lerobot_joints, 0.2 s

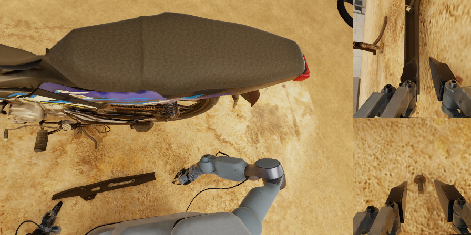R joints 0 34 -100 84 4 12 -27, 225 -286 43, -19 32 -93, 87 50 0, 37. L joints 78 -41 34 -45 43 -20 -67, 174 358 30, 78 -49 -38, -46 -4 -89, 17. Camera 156 205 1407, 32 -35 -88, -12 -94 33
{"right_j1.pos": 0.2, "right_j2.pos": 34.5, "right_j3.pos": -100.4, "right_j4.pos": 83.6, "right_j5.pos": 4.3, "right_j6.pos": 12.4, "right_j7.pos": -26.7, "right_grip.pos": 36, "left_j1.pos": 78.4, "left_j2.pos": -41.5, "left_j3.pos": 34.2, "left_j4.pos": -45.4, "left_j5.pos": 42.6, "left_j6.pos": -20.3, "left_j7.pos": -67.1, "left_grip.pos": 17}

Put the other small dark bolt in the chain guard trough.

{"right_j1.pos": -1.8, "right_j2.pos": 36.6, "right_j3.pos": -100.2, "right_j4.pos": 80.7, "right_j5.pos": 4.6, "right_j6.pos": 13.1, "right_j7.pos": -25.2, "right_grip.pos": 37, "left_j1.pos": 78.4, "left_j2.pos": -41.5, "left_j3.pos": 34.2, "left_j4.pos": -45.5, "left_j5.pos": 42.6, "left_j6.pos": -20.3, "left_j7.pos": -67.1, "left_grip.pos": 16}
